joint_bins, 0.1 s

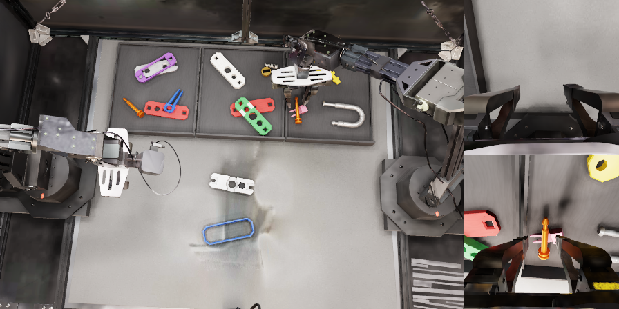R joints -42 25 6 10 71 37, 235 -148 35, -28 -2 -96, 12 -99 -1, 33. L joints 2 -26 50 3 68 2, 13 274 114, 0 1 -100, -100 0 0, 52. Camera -164 10 1061, 23 1 -97, 5 -100 0

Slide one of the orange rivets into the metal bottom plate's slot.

128 128 128 128 128 128 154 128 128 128 128 128 128 255
